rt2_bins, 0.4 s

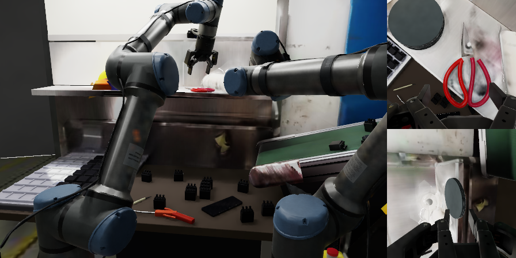R 515 -226 478, 90 -2 -43, -43 1 -90, 32. L 662 15 496, 26 23 -94, 64 -76 -1, 88. Camera -664 -136 572, 96 12 -23, 13 -99 0

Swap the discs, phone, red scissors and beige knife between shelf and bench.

0 141 130 115 128 96 129 163 150 137 108 125 129 130 0
